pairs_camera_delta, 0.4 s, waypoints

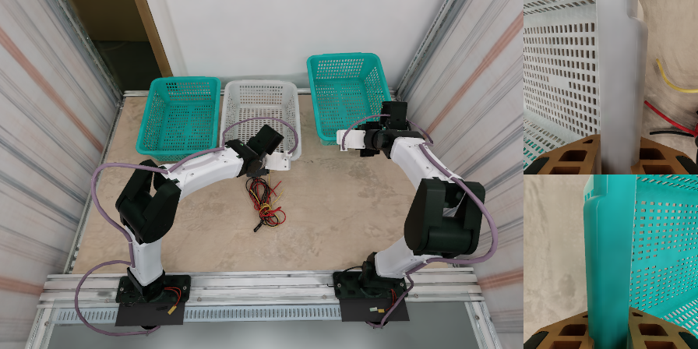R 305 -118 893, -17 -17 97, -5 -98 -18, 11. L -4 -50 901, 12 -9 99, 0 100 9, 11. Camera 851, -1 -49 -87

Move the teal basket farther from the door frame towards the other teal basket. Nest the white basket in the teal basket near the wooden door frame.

R: rotation rx=+0.0 ry=+0.1 rz=+0.0 grip=-11 | L: position x=+4 y=-77 z=-128 rotation rx=+3.1 ry=+1.0 rz=-0.1 grip=-11
